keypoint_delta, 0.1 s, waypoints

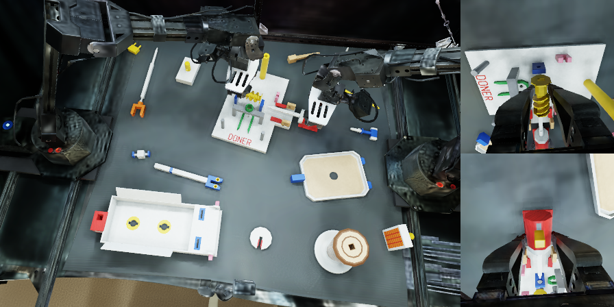R 224 758 416, -1 100 0, -31 0 -95, 36. L 43 730 479, -5 100 2, 33 0 95, 17. Camera 802, 1 93 38, 100 -1 0

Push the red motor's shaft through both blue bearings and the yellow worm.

R499500500489499466511499533 L499504502492500481503500514
